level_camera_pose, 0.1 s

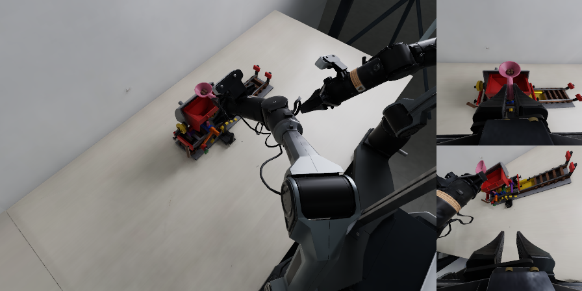R 241 562 467, -62 78 9, 66 45 61, 25. L -2 583 510, -59 51 63, 69 -7 72, 12. Camera 797, 0 85 52, 100 0 0
R560641367438578509566545561025 L500646378441551563569493572012

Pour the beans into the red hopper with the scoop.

R560641367438578509566545561026 L501651376438552558568498574000
